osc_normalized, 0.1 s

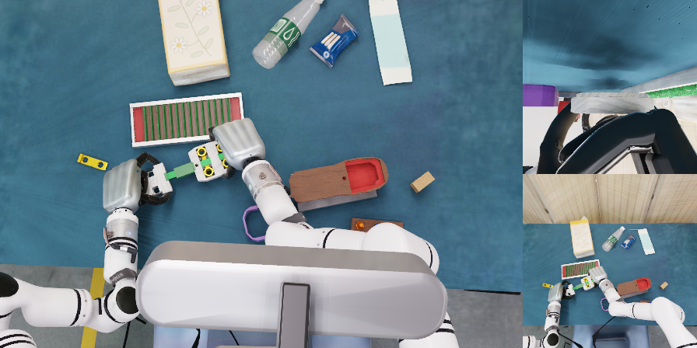R 445 96 46, -25 59 -77, 92 38 -1, 73, tips -28 89 128, -40 147 140, -43 79 92, -54 79 74, -68 84 61. L 395 219 45, 35 -80 -49, 91 41 -1, 63, tips 35 82 128, 53 139 138, 49 78 87, 63 78 74, 72 83 55. Camera 209 1 1117, 19 1 -98, 3 -100 0

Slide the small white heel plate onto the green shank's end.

[0.000, 0.000, 0.000, 0.000, 0.000, 0.000, -0.01, 0.000, 0.000, 0.000, 0.000, 0.000, 0.000, 0.000, 0.000, 0.000, 0.000, 0.000, 0.000, 0.000, 0.000, 0.000, 0.007, -0.017, 0.000, 0.000, 0.000, 0.000, 0.15, 0.000, 0.000, 0.000, 0.000, 0.000, 0.000, 0.000, 0.000, 0.000, 0.000, 0.000, 0.000, 0.000, 0.000, 0.000]
